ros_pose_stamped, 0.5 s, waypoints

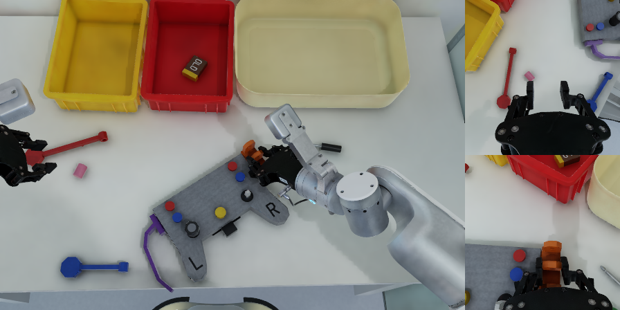R 475 -69 55, 54 53 -65, 68 -73 -4, 24. L 409 279 203, 29 -49 -82, -86 -51 0, 34. Camera 162 5 857, 37 -3 -93, 2 -100 3
right_pose: {position: {x: 0.4748, y: -0.0692, z: 0.0552}, orientation: {x: -0.849, y: -0.324, z: -0.381, w: 0.169}}
right_gripper: {position: 0.0244}
left_pose: {position: {x: 0.4088, y: 0.2787, z: 0.2033}, orientation: {x: 0.830, y: -0.471, z: 0.259, w: 0.148}}
left_gripper: {position: 0.0341}

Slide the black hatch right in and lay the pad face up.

right_pose: {position: {x: 0.4769, y: -0.0705, z: 0.0515}, orientation: {x: -0.850, y: -0.324, z: -0.380, w: 0.168}}
right_gripper: {position: 0.0000}
left_pose: {position: {x: 0.4068, y: 0.2783, z: 0.2012}, orientation: {x: 0.831, y: -0.471, z: 0.259, w: 0.148}}
left_gripper: {position: 0.0359}
